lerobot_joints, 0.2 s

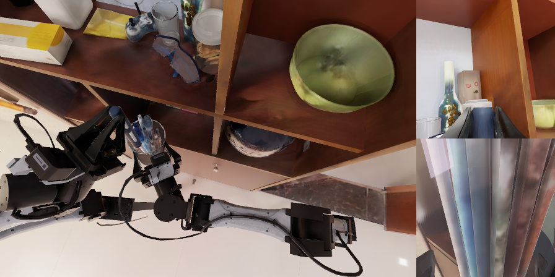R joints 87 131 99 30 55 10, 172 194 224, 85 52 -1, 51 -85 -15, 82. L joints -64 44 41 40 -18 17, 161 185 482, 60 -55 58, -64 -77 -6, 19. Camera 43 25 781, 30 2 -95, 8 -100 0
{"right_j1.pos": 86.6, "right_j2.pos": 130.8, "right_j3.pos": 99.1, "right_j4.pos": 30.4, "right_j5.pos": 55.4, "right_j6.pos": 10.0, "right_grip.pos": 84, "left_j1.pos": -64.3, "left_j2.pos": 43.7, "left_j3.pos": 41.2, "left_j4.pos": 40.4, "left_j5.pos": -17.8, "left_j6.pos": 17.3, "left_grip.pos": 19}

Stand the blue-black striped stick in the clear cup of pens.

{"right_j1.pos": 86.6, "right_j2.pos": 130.8, "right_j3.pos": 99.1, "right_j4.pos": 30.4, "right_j5.pos": 55.4, "right_j6.pos": 10.0, "right_grip.pos": 66, "left_j1.pos": -63.8, "left_j2.pos": 42.5, "left_j3.pos": 38.2, "left_j4.pos": 41.5, "left_j5.pos": -16.4, "left_j6.pos": 16.2, "left_grip.pos": 6}
